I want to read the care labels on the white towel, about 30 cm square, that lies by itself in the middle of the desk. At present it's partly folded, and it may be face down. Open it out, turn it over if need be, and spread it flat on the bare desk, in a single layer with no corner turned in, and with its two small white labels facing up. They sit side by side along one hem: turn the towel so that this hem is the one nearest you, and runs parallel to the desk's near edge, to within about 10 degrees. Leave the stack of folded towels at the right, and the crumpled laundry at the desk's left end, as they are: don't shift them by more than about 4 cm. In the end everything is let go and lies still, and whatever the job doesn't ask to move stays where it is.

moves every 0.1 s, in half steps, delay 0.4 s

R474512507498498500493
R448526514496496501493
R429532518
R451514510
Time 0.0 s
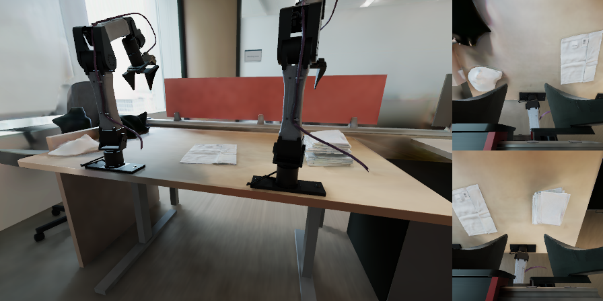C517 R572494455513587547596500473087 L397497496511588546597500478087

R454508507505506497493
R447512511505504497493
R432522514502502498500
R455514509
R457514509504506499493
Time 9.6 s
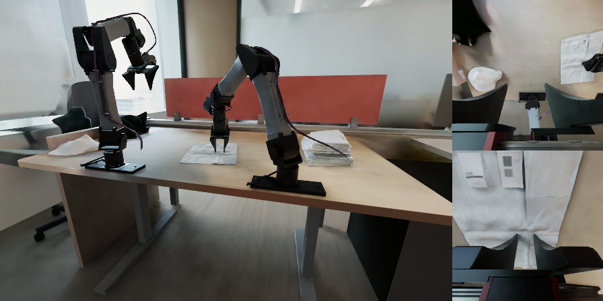C517 R492566476507594533600496493016 L397497496511588546597500478087

R498496498500498502492
R498496498
R498496500
R498496500
R498496502
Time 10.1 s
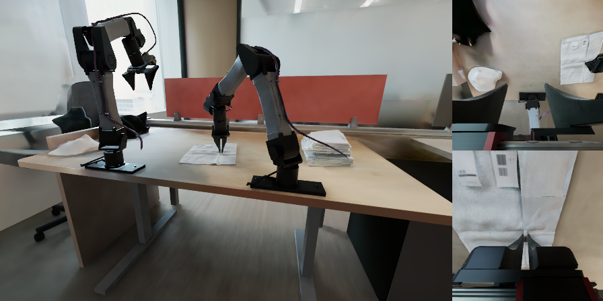C517 R492566476507594533600495493009 L397497496511588546597500478087

R500496502
R500496502
R500496502
R500496502
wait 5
R500486502
R502476502
R501464504
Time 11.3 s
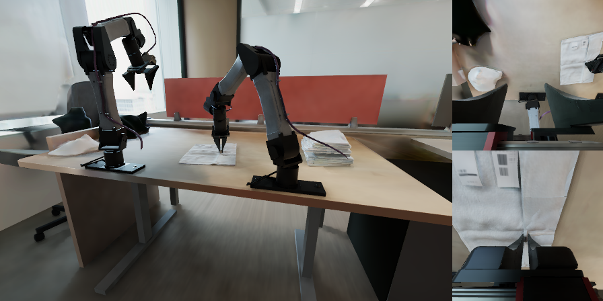C517 R492566475506595532600496494009 L397497496511588546597500478087

R497456514505500503492
R495448522509500504492
R492442527511500506492
R492450529511502506492
R490462531511502506492
R490472529509502504492
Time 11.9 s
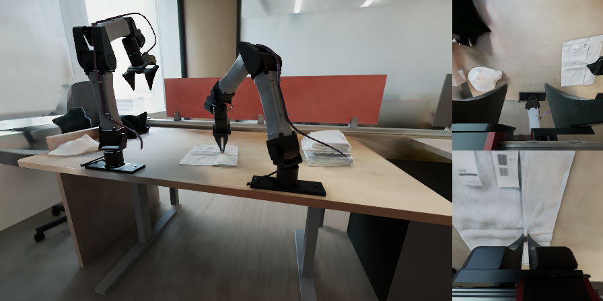C517 R494563472508596528600494494009 L397497496511588546597500478087

R492476527509502504492
R492476527509502504492
R492476527509502504492
R493480523507500504492
R497488514
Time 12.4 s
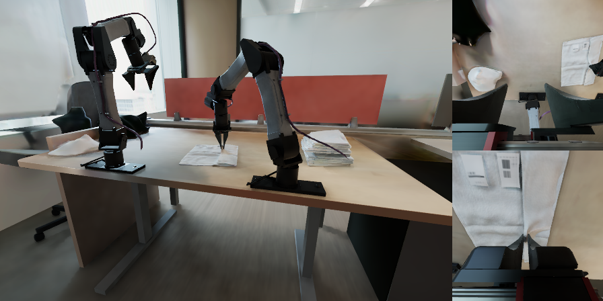C517 R494560472507596528600494494009 L397497496511588546597500478087

R501496506
hold
hold
hold
hold
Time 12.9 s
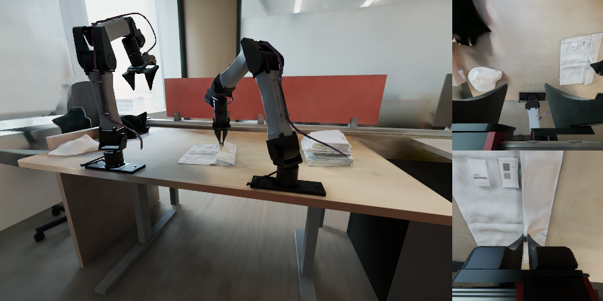C517 R493557475505595531600497494009 L397497496511588546597500478087

hold
R508480502503502515492
R514462501504502529492
R534448493502500539492
R546454477495496542492
R554474468492492539492
R556486465491490535492
R540498465489488524492
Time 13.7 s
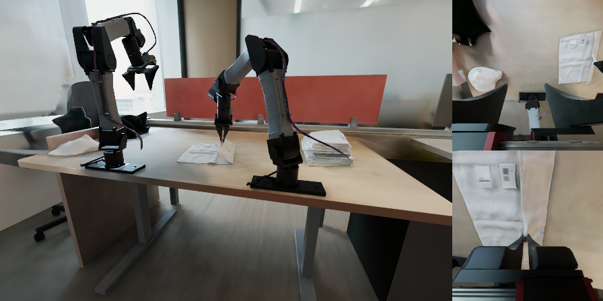C517 R495551478497593536599506492009 L397497496511588546597500478087

R541510468491488525492
R552524466490488527492
R548530465491490525492
R545538469492488527492
R541548470494486529492
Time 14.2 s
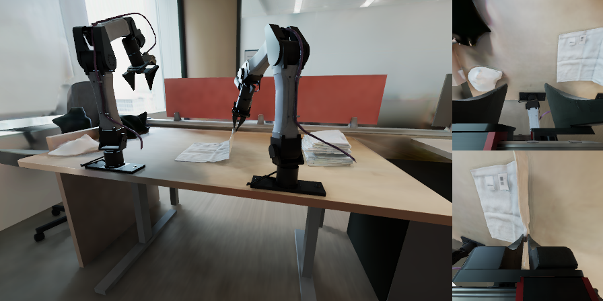C517 R509541479478589540596528490009 L397497496511588546597500478087

R535550469492488527492
R525560468494488527492
R512566472494486527492
R509570467490488527492
R498564469489488524492
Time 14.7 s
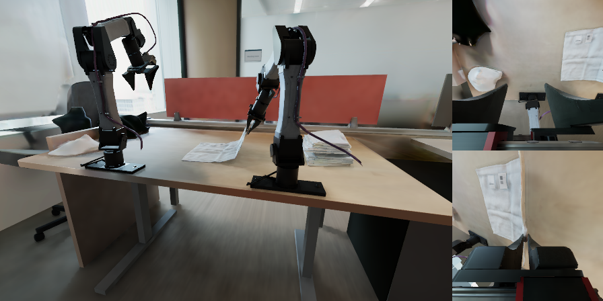C517 R523544477466585540591541490009 L397497496511588546597500478087

R490562467487490522492
R486560470488492520492
R486558470488492520492
R486556468486494519492
R486554468486494518492
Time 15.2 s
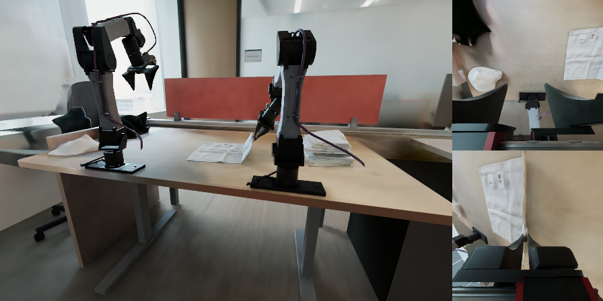C517 R530551477455579542585552494009 L397497496511588546597500478087

R484552468486494518492
R484550468487494516492
R485550466486494518492
R484544468487494516492
R484540468485494513492
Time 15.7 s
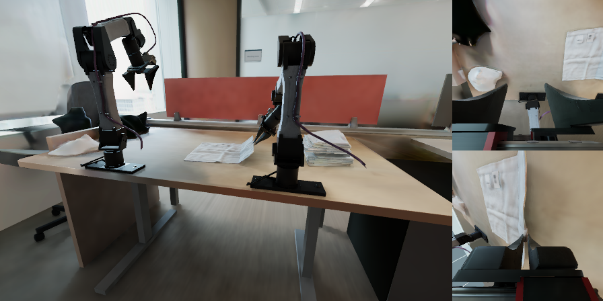C517 R531556477450576542582557495009 L397497496511588546597500478087

R482534468485496511492
R482534470488496510492
R482532470488496510492
R482532470486496509492
R485526474488496508492
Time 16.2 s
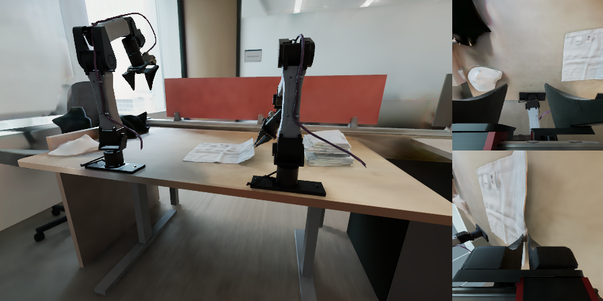C517 R531558477448574542580559495009 L397497496511588546597500478087

R489516483492498507492
R492506490
R497502495
hold
hold
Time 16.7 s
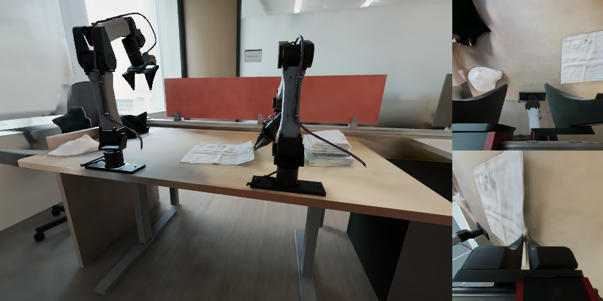C517 R530562474445574538579561494009 L397497496511588546597500478087

hold
hold
R503502525500490490492
R506502550502480480492
R509498584510470469492
R511490604520466463492
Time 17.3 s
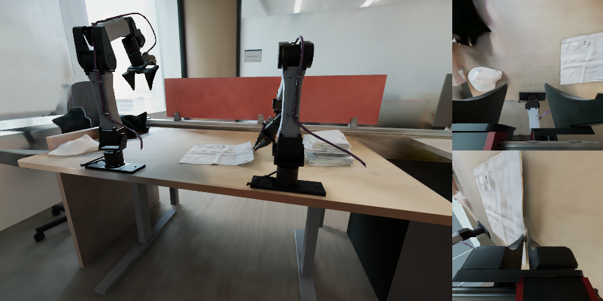C517 R529562473443574537578563493009 L397497496511588546597500478087

R510488608525464460492
R508490606525462460492
R503492603525462460492
R501490604527462461492
R496490599529462461492
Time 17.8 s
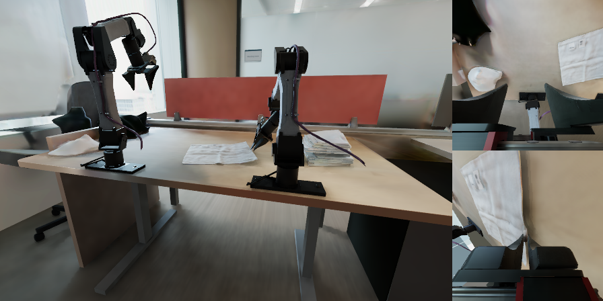C517 R528564482446580527584555504009 L397497496511588546597500478087

R492488598529462461492
R486488595530462463492
R482490594530462465492
R479488590531464468492
R475488589533464468492
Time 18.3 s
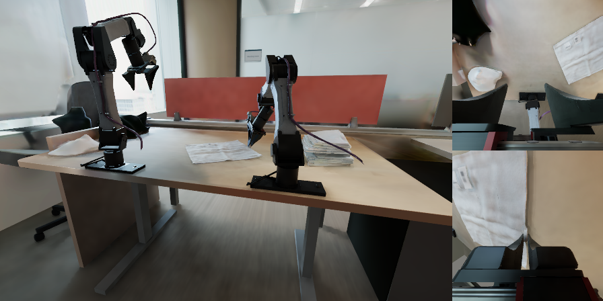C517 R525564500456587523588535532009 L397497496511588546597500478087

R470486584533462470492
R466490583533462470492
R463492578532462472492
R462494576534462472492
R457496569534462474492
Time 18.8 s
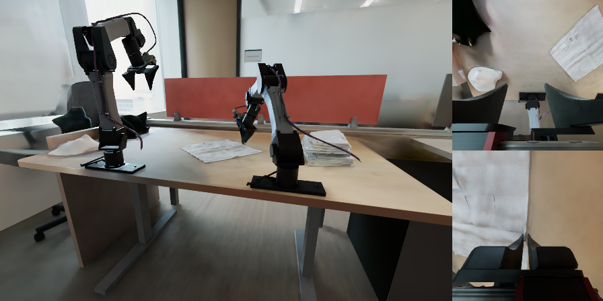C517 R518564516464589528580514558009 L397497496511588546597500478087

R454498566536462477492
R471500551526474483492
R472502545524476485492
R473502543523478486492
R470504545525478487492
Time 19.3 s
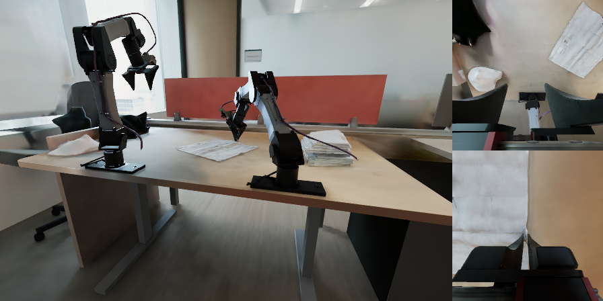C517 R508563528467587536563491577009 L397497496511588546597500478087

R477504534519484490492
R478506528516486491492
R480508528514488491492
R480508526514488493492
R481510525514490493492
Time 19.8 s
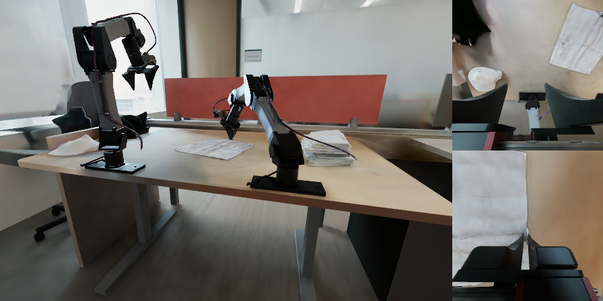C517 R501563534465584542548477585009 L397497496511588546597500478087

R481510523514490493492
R482514519510490492492
R483518515508492493492
R487518516508494493492
R489518514505496495492
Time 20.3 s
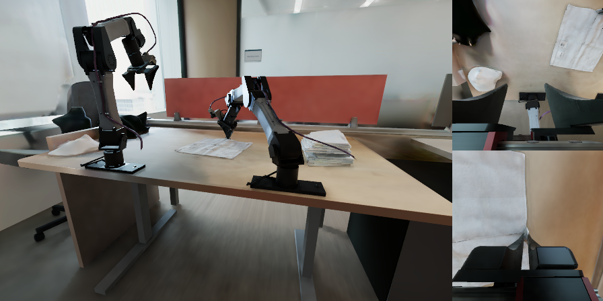C517 R496561538463580547540468586009 L397497496511588546597500478087

R494518511503498495492
R494518511
R496518509
R496516509
R497518505
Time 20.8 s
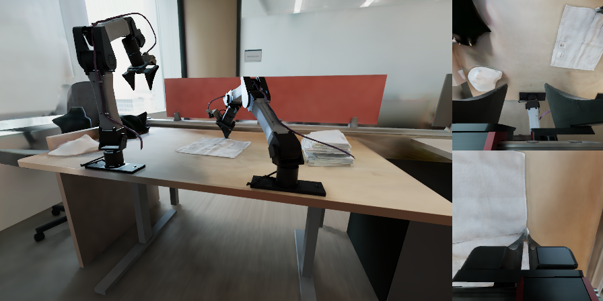C517 R495562539462580547536466587009 L397497496511588546597500478087

R499516504
R500514502
R500510500
R500508498
R500506498
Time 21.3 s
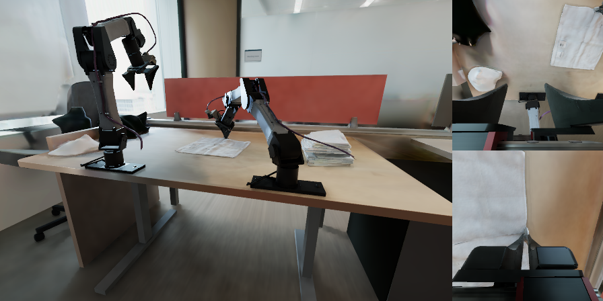C517 R494562540463579548535464586009 L397497496511588546597500478087

R500504498
R500504498
hold
hold
hold
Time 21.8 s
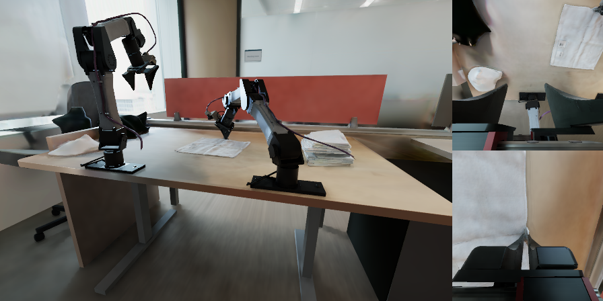C517 R494564540464580548534463586009 L397497496511588546597500478087

R500500498500500502514 L523512515500514502495
R500500498500500502514 L549522529499526506495
R501500496500500502511 L553528531498530508500
R502498492 L552538533496532509495
R502498492 L554538536498534510495
R502496492 L549534531498530510500
R506470481498504502500 L551538531498532510495
R512446470498508502500 L556540536500534510495
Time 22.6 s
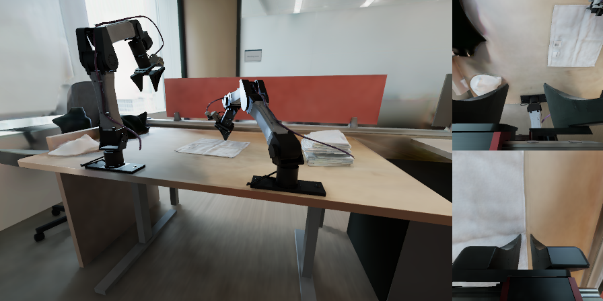C517 R494564541464579549534462586021 L405500501516588544593502464081

R512438472498510502500 L551538531498532510500
R519418467502516502506 L549542529498532512494
R526398465505522503506 L551540531500532510494
R532380464510524502500 L553538531502534511500
R539370469511528504500 L553542531500534510495
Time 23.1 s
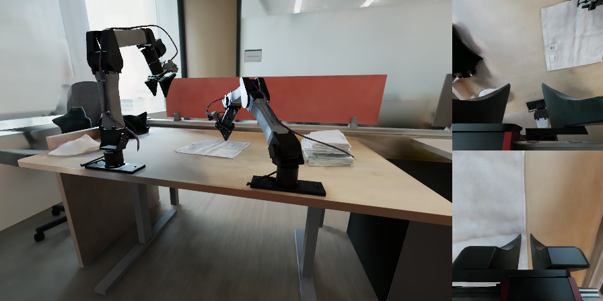C517 R495564538464581547535465587021 L416505508521589541584506446074

R546364467511532506500 L554542534502534509495
R551368464509534508500 L556538536502536509500
R557376461507536508506 L558536535505536507495
R565384461504540509506 L562534537505538505495
R565390463504540509500 L564526538507538504500
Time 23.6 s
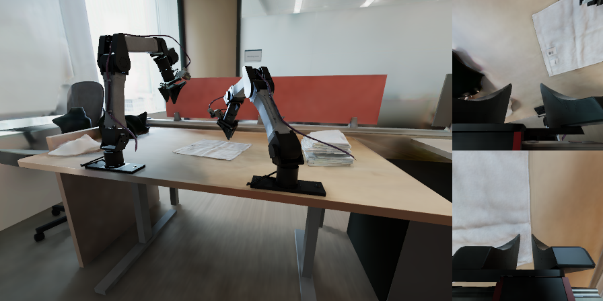C517 R500557525470585543545473585026 L427514515524590536568510428064

R564392460506540509500 L566524538507538504494
R560392455508540510500 L569524541510540502494
R554396456508538510500 L567522541510538500500
R555398454508538510506 L567524541510540500495
R553402450508540510506 L571526541510540502495
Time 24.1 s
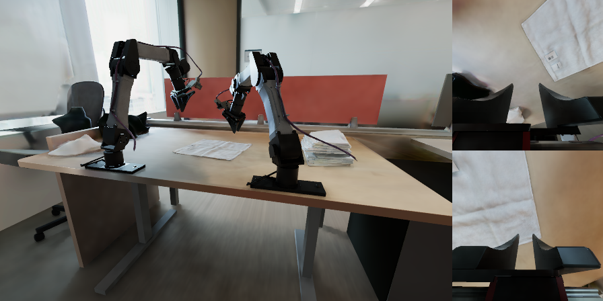C517 R509548514475588541561482577031 L437523521526592530552513415059

R550410455509538508500 L568524539510538500500
R548412455509540508500 L569530539510538500494
R547416451509540508500 L571534541510540500495
R545424452509538508500 L568530539510538500500
R534430474513528505500 L568536537508540500495
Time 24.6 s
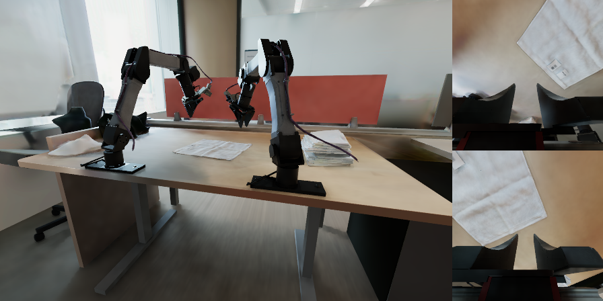C517 R518539502479589540577490563037 L448531528530592527530518406050

R524442495516518501500 L569538539511540498495
R518450504515512499500 L569538539511538496500
R515454505515510499500 L570542535509538498494
R515452507517508497500 L570544535509540498494
R517452508515506497500 L569544533509538498500
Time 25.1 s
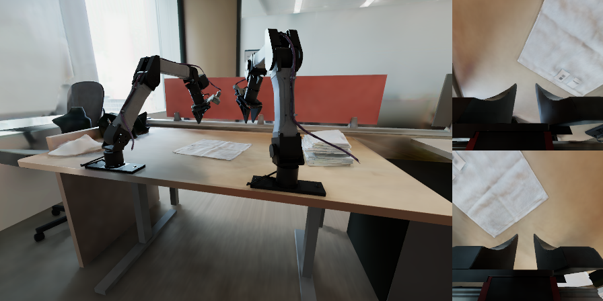C517 R524532492482590540588497547037 L461541536533592523505522403041

R515456507515504499500 L551530521507530497500
R511468508511504498500 L543524517507526495495
R505480507508502500500 L541516519507522495495
R498488508 L543516521506520493500
R496490507 L540520514503518495500
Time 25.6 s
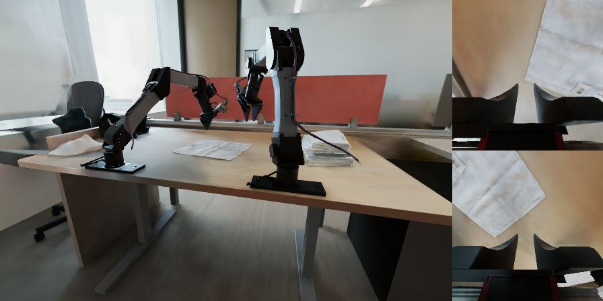C517 R525530491484589542589495545037 L471551542536591519486526404035

R497492505 L533522507501516496500
R497492505 L530516504501514496500
R497492504 L527512506503514496500
R497492504 L527510506503512496500
R497494504 L528512504501512496500
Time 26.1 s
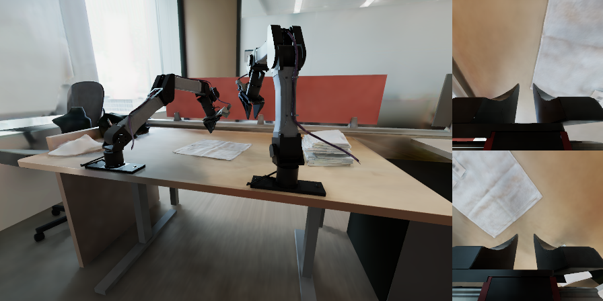C517 R526528492485588545590493543037 L476555546539590518475529408031

R498496502 L526512503501510496500
L522510501499508496500
L518504500499506496500
L517500497499506496500
L517500497
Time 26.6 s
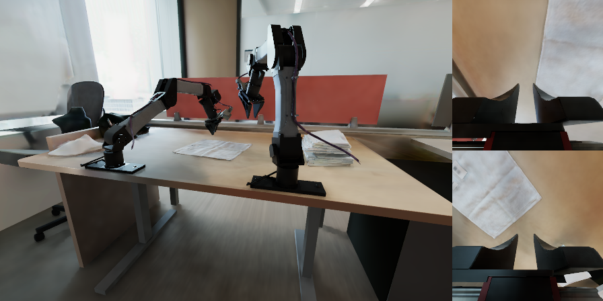C517 R526527492485587546590493543037 L479558548540590517469530410031

L515502497
L515502497
L511504496
L509502498
L504500499
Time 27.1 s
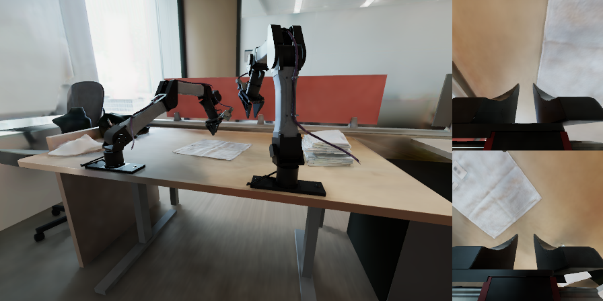C517 R526527492485587546590493543037 L480559548540590516468530410031

hold
hold
hold
L506510483495504503500
L510518469491506504500
